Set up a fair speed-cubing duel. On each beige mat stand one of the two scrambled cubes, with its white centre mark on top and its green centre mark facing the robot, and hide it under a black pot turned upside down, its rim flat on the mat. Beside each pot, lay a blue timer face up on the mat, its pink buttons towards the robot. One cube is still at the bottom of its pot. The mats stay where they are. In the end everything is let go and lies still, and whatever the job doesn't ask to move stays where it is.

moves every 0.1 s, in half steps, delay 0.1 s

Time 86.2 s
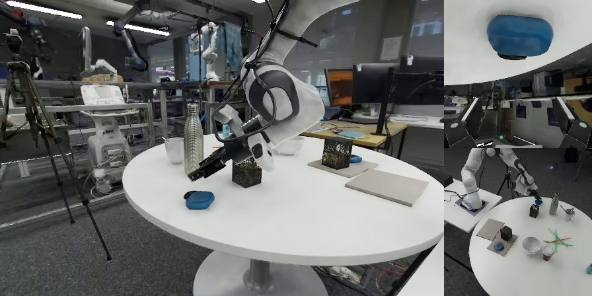C515 R479554382419556517480500402087e583429329

R504500495
R504498495
R505498497
R505498497
R504498498
R502496499
R502496499
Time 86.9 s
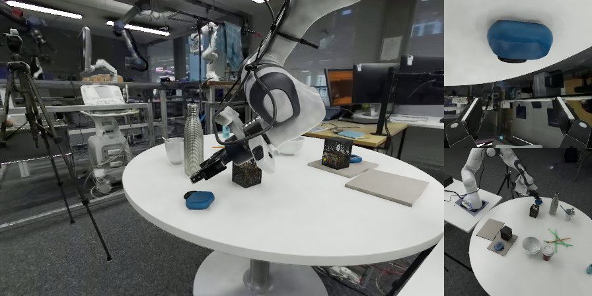C515 R480554382419556517480500402087e583429329

R502494499
R502494499
R502494499
R502500499
R502504499
R502518499
R500530500
R500540500
R499550503
R497554504
R496554505
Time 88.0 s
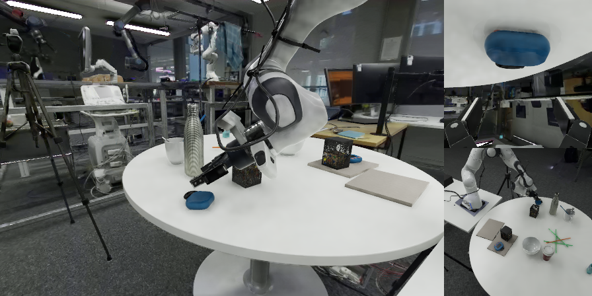C515 R481558381418556516480500402087e582430329

R494550505
R492548506
R490546507e469536493
R488544508e469536491
R486538507
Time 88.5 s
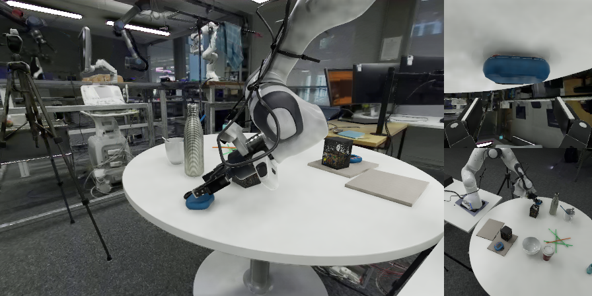C515 R482564381418555516480500402087e579433329

R485538506
R485536506
R486536507
R486532507
R486532507
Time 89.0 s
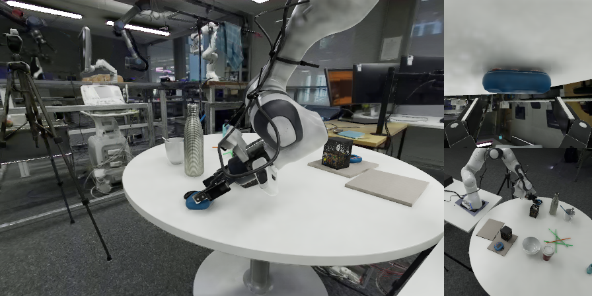C515 R482567380418555516481500402087e577436329

R486532507
R486528507
R486524507
R485522506
R485520506
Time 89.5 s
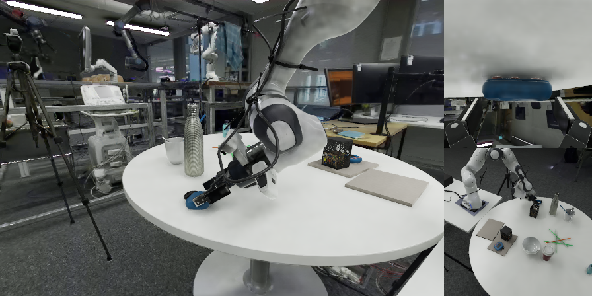C515 R481569381418555516480500402087e576437329

R487518505
R493514504
R496510502
hold
hold
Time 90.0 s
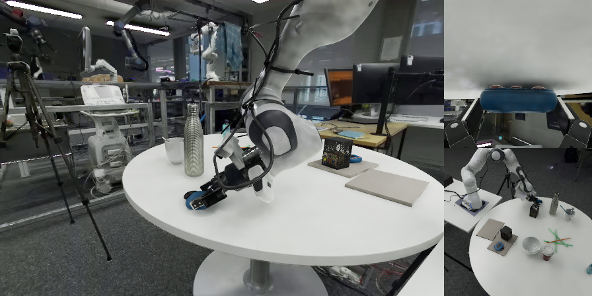C515 R479572381418555516481501402087e574440329

R503496501
R504496500
R504496498
R504496498
R504496498
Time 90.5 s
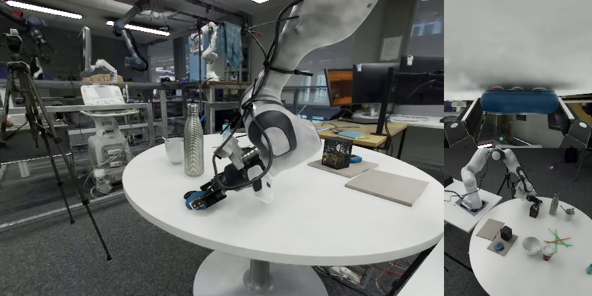C515 R480572381419556517480500402087e574440329

R502494499
R502494499
R502494499
R502494499500500500460
R502494499500498500460
R501496497500498500460
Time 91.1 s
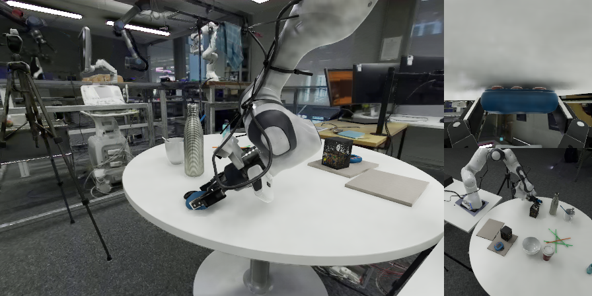C515 R479571382419556517480500402078e574440329

R504498498500498500460
R504496498500498500460
R504490498500498500460
R504476498
R504464498
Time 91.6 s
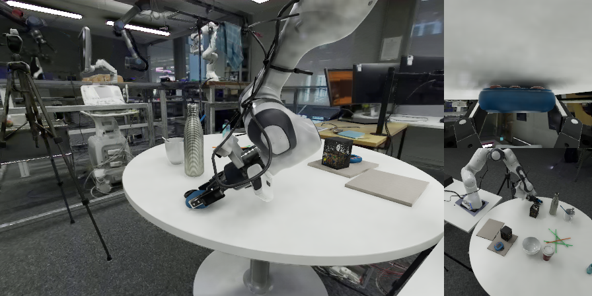C515 R479571382419556517480500402078e575439329

R507448496497496495490
R509438495497492490490
R515440494494484480490
R521446493494478471490
R524460494493474465490
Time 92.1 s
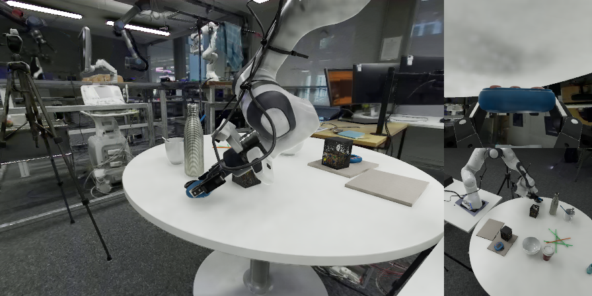C515 R481562381424564511486501401078e579434329

R523470497496472462490
R521482498497470459490
R521490496499470458490
R523498493498470456490
R530502489498470454490
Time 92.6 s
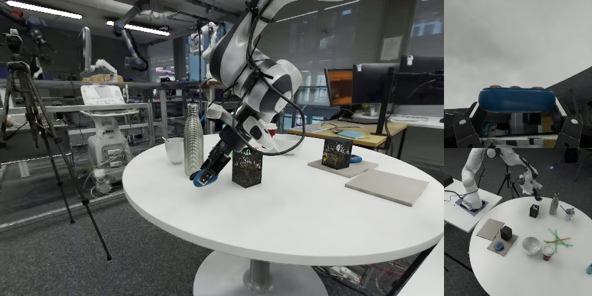C515 R484557383442582499505502400078e584429331

R537504485500470453490
R541504483502468452490
R544504482502470452490
R544506484504470451490
R539506489507470452490
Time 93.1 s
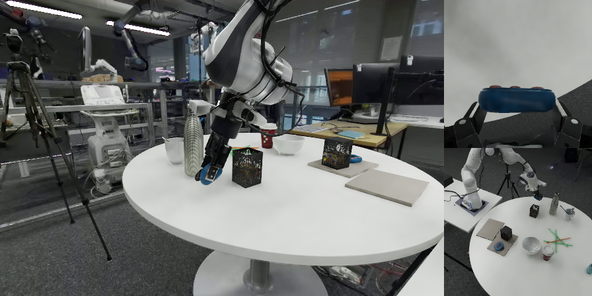C515 R489555382468595494525503403078e584428327

R535506493509468452490
R530510498513468451490
R528514501515468451490
R526520507520468451490
R525522510522468451490
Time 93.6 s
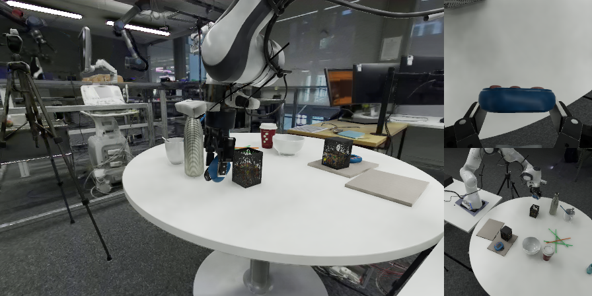C515 R495553381495600499544501410078e582429322

R525522510524468451490
R526520511527468452490
R526518511528468454490
R527516513531468455490e464546465
R528514515532470454490
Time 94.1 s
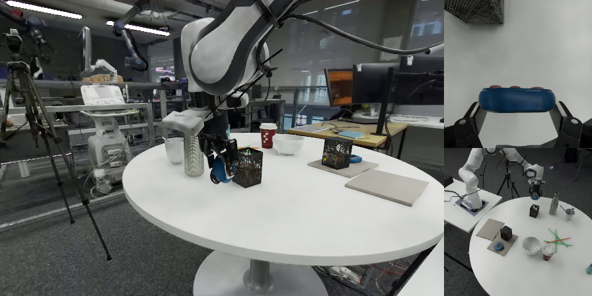C515 R499554381518597516562502421078e578433315

R528512515533470456490
R529512517534470458490
R529512517537468458490
R529512517538468460490
R531510516541470461490
